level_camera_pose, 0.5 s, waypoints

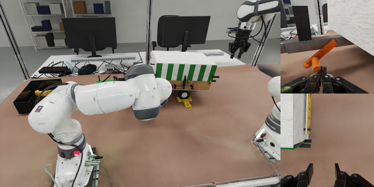R 632 360 1035, 0 100 0, 99 0 15, 46. L 35 674 1122, 18 29 94, 98 6 -21, 1. Camera 723, 0 53 85, 100 -1 0
R658590509500600500599500515046 L509668530518529594598506479001

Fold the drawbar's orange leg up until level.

R658590509500600500599500516046 L504660530502533594600503496002
